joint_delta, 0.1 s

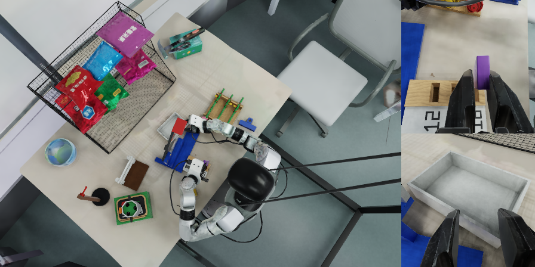R joints -33 -21 6 8 17 36 19, 404 -102 45, 80 42 -44, 46 -89 -1, 35. L joints -37 47 -20 -36 -49 64 -35, 211 0 105, 8 -82 -57, -97 -20 16, 10. Camera 93 189 1331, 17 -23 -96, -80 -60 0

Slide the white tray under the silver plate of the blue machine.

R500500500500500500500499 L489511478506506511489490
